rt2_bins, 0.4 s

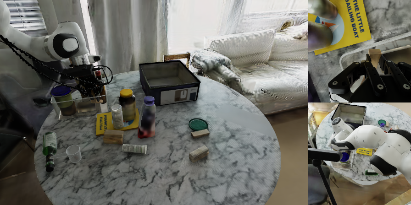R 664 142 67, -3 -26 -97, -54 82 -20, 25. Camera 224 -512 566, 67 47 -57, 58 -82 1

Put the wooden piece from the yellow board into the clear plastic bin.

0 128 128 128 128 128 128 255
